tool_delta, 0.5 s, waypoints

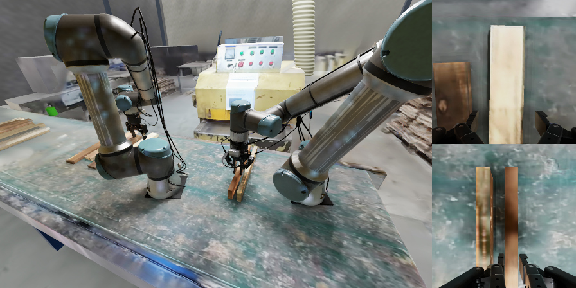R 83 522 626, 0 100 0, -93 0 36, 24. L -506 518 976, 0 100 0, 92 0 -38, 81. Camera 571, -2 51 86, 100 4 0

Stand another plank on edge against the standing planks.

R500500460500500500501 L500500538499500499499
